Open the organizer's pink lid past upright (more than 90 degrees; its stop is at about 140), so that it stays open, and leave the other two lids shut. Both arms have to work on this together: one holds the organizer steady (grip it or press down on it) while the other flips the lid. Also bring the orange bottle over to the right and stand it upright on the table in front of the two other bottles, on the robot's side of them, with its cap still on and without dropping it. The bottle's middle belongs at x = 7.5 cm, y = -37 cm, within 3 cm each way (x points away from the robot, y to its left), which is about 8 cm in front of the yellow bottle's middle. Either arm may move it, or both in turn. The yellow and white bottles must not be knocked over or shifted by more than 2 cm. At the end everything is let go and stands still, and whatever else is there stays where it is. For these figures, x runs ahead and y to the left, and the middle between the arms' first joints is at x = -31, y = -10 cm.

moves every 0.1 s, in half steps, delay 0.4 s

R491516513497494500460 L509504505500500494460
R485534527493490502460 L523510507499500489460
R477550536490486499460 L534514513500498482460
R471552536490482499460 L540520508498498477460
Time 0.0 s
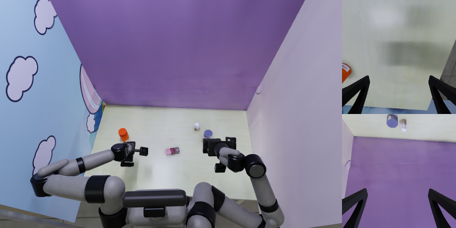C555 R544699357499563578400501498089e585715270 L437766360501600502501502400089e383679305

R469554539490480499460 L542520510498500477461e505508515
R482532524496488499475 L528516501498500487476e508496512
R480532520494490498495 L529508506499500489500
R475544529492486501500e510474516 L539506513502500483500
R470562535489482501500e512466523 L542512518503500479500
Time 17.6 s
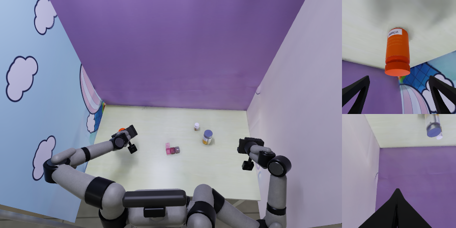C555 R583714363508568573401500511000e582720265 L422768399469582549416501446089e390677315

hold
R500498500500500500540 L496514507
R500500500500500500540 L491530516
R500500500500500500540 L486546525
R499502502498500499540 L488554526
R497502500498500499540 L492546528
R500500500500500500536 L500526518
R499500502500500500520 L500522516
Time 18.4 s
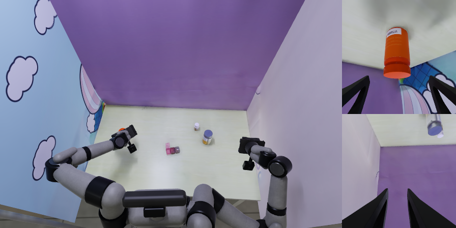C555 R583713363509567574401500512034e582721265 L420771401468581549416499446089e391678317

R500500500500500500508 L497520519
L493520518
L498520511
L500516513
L501512511
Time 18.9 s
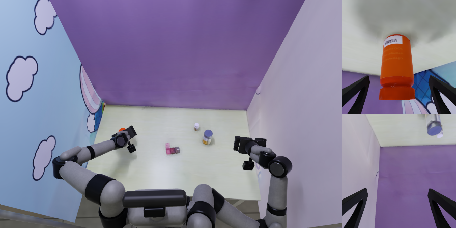C555 R583713363509567574401500511088e582720265 L418780405468581549416499446089e393684321

L499508510
L501508508
L499508510
L499510510
L501506508
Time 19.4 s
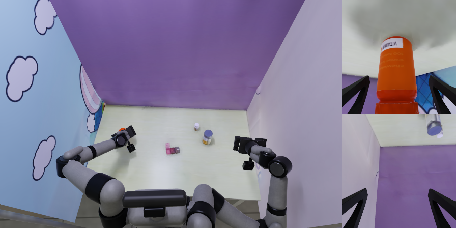C555 R583713363509567574401500511089e582720265 L416784407468581548416499446089e394688323

L502502504
L503500505
L503500505
L502500504
L502498504
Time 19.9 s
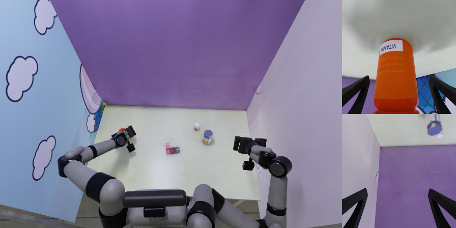C555 R583713363509567574401500511089e582720265 L416786408468581548416499446089e395689324

hold
hold
hold
hold
L500500500500498497492
L500500500500500497492
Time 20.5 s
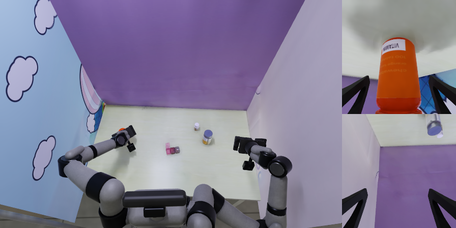C555 R583713363509567574401500511089e582720265 L416785409469581549416500446089e395689324

L500500500500500500485
L497502497499498502485
L497502497500498500485
L498502499500500500485
L498502499500500500485
L498500499500498500485
L498500499500500500485
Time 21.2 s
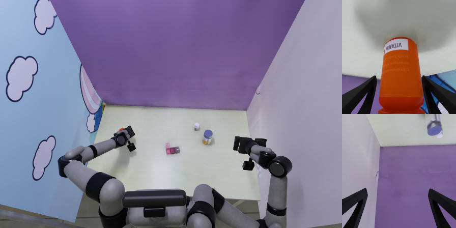C555 R583713363509567574401500511089e582720265 L417785409470582549415501447066e395689324

L500500500500500500492
L500500500500500500492
L501476498500500500492
L501452498
L514412496
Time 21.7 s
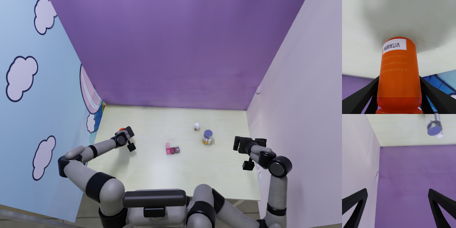C555 R583713363509567574401500511089e582720265 L417785409470582549415501447053e395689324

L525384495
L523418498
L503470500
L492504493
L495506493
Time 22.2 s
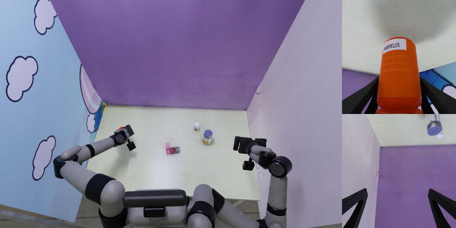C555 R583713363509567574401500511089e582720265 L419775408470582548416501446053e393684321

L498504496
L500502497
hold
hold
hold
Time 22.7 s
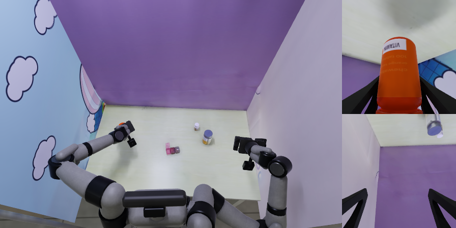C555 R583713363509567574401500511089e582720265 L421767408470581550416502447053e393678319

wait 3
L522492496500504500490
L542486488500510500490
L567482484500516500490
L576474489503518500490
L580474490503518500490
L551482493503512500490
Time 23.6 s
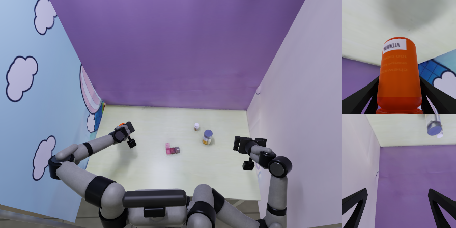C555 R583713363509567574401500511089e582720265 L422768407470582549415501447053e393678320

L549484495503512500490
L560484491504514501490
L580484487503518500490
L561486494504514498490
L552484498503512500490
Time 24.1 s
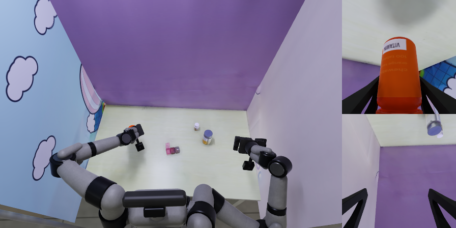C555 R583713363509567574401500511089e582720265 L437765402477583551410501457053e394677321

L560486491503514500490
L581486486503518500490
L559490490503514500490
L553490493503512500490
L563488491503514500490
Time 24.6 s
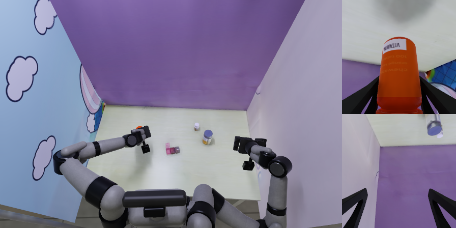C555 R583713363509567574401500511089e582720265 L449763399482583553406500467053e397677323

L583488487504520498490
L559490490504514498490
L552492492503512500490
L562492490503514500490
L584490485503520500490
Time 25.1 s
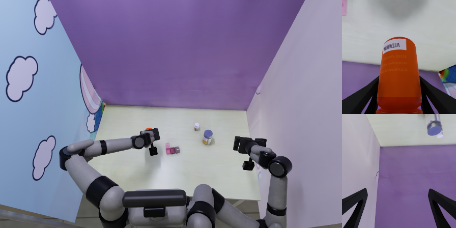C555 R583713363509567574401500511089e582720265 L464762396488583555402500478053e401678328

L558492492503514500490
L555494492503512500490
L562494493503514500490
L583494487503520500490
L558494492503514500490
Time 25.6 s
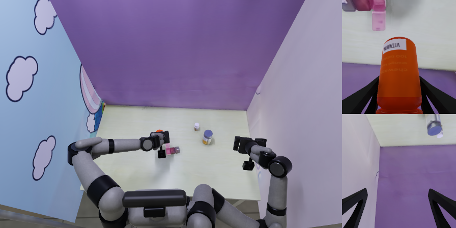C555 R583713363509567574401500511089e582720265 L479761392495583556401501490053e406680332

L553496493503512500490
L562498493503514500490
L583498487503518497490
L559496490501512496490
L555496495501512498490
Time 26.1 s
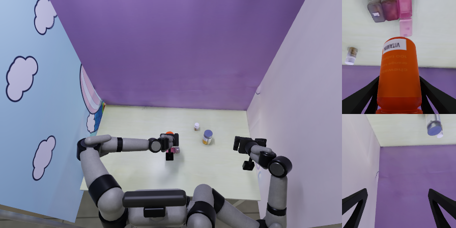C555 R583713363509567574401500511089e582720265 L493761389500582557400500500053e413682337

L566496497501514498490
L589496489503518497490
L564494490503512497490
L559498493503512497490
L566502497503514497490
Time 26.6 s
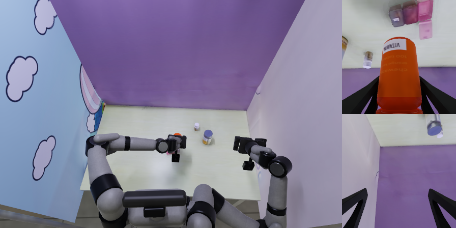C555 R583713363509567574401500511089e582720265 L505763387505582556401499511053e420684341

L584504491501518496490
L564496490501514496490
L562498495501512496490
L571506498501514496490
L587510494501518496490
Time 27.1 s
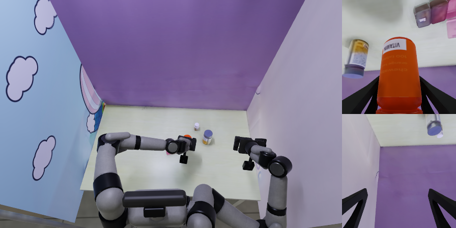C555 R583713363509567574401500511089e582720265 L519765385511582556402498521053e431688344

L564502490501514496490
L559508496501508496490
L562524501
L576532494501504496490
L559516487500506494490
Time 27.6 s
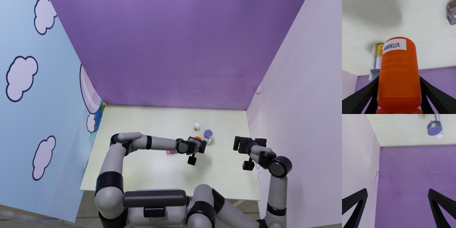C555 R583713363509567574401500511089e582720265 L534768384517583554405499532053e442692346

L538524490498506496490
L521534503
L520540501
L524530494
L525518495
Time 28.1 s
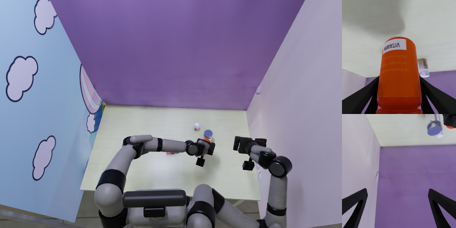C555 R583713363509567574401500511089e582720265 L546773384519582553406500534053e453697345

L518516497
L515514497
L513510498
L511508496
L511508496
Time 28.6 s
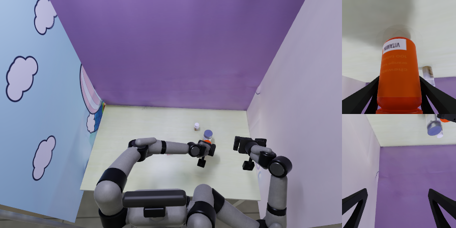C555 R583713363509567574401500511089e582720265 L548782385519583553406500534053e458702344

L508510497
L510508495
L508504497
L507504495
L505504497
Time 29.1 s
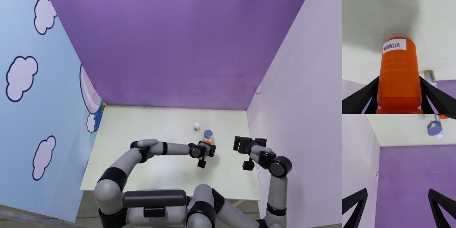C555 R583713363509567574401500511089e582720265 L549785385519583553406500534053e460704343

L505504497
L504504495
L504504495
L502504494
L501504496
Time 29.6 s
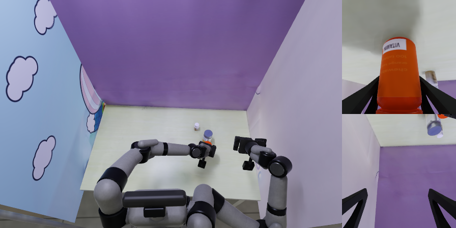C555 R583713363509567574401500511089e582720265 L550785385520582553406500535053e460704343

L501504496
hold
hold
hold
hold
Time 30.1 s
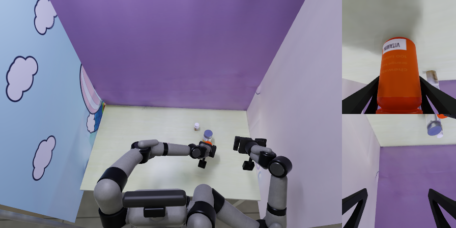C555 R583713363509567574401500511089e582720265 L550785385520582554406500535053e460704343

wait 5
L500502497500500500530
L500502497500500500530
L500500500500500500523
L502492507501498498505
L502492507
L502494504
L502496504
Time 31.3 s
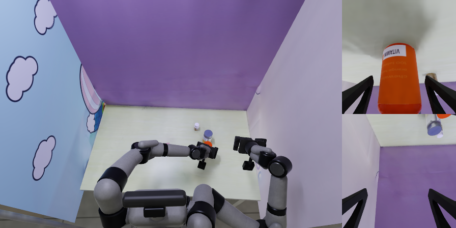C555 R583713363509567574401500511089e582720265 L550787384520582553407500536079e460705343

L497478492
L493460478
L483434462
L471418457
L468410454
L468410454
L477448478
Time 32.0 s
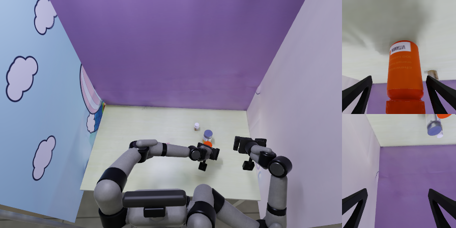C555 R583713363509567574401500511089e582720265 L550782379522582552407502536082e457702344

L486484498
L489502509
L493504505
L495502503
L495502503
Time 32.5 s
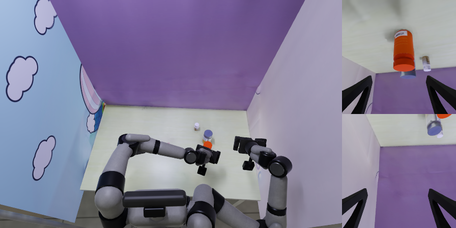C555 R583713363509567574401500511089e582720265 L546763368523582553407502537082e449692346

L496502502
hold
hold
hold
hold
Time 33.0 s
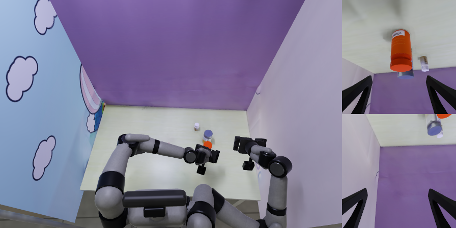C555 R583713363509567574401500511089e582720265 L545764369521582553407501536082e448692346

hold
hold
hold
hold
hold
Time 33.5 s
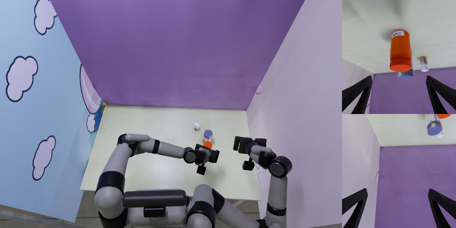C555 R583713363509567574401500511089e582720265 L545764369521582553407501536082e448692346

hold
hold
hold
hold
hold
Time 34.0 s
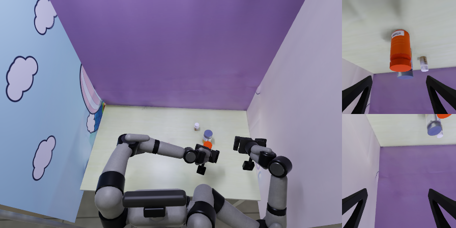C555 R583713363509567574401500511089e582720265 L545764369521582553407501536082e448692346

done
